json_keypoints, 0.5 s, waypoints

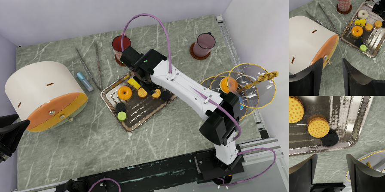R 357 -100 104, 21 -19 -96, 50 -82 27, 53. L 251 294 375, 76 -49 -42, -54 -84 0, 34. Camera 148 3 761, 25 -5 -97, -20 -98 0
{"right": {"points": [332.0, -77.3, 219.0, 338.4, -70.2, 94.0, 374.9, -129.9, 113.6]}, "left": {"points": [158.9, 352.4, 425.5, 236.2, 271.1, 375.2, 265.2, 316.4, 375.2]}}

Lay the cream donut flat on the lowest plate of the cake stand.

{"right": {"points": [404.6, -43.3, 202.4, 455.1, -15.3, 91.1, 448.9, -87.9, 93.9]}, "left": {"points": [159.0, 352.4, 425.4, 236.2, 270.8, 374.9, 265.5, 316.7, 375.0]}}
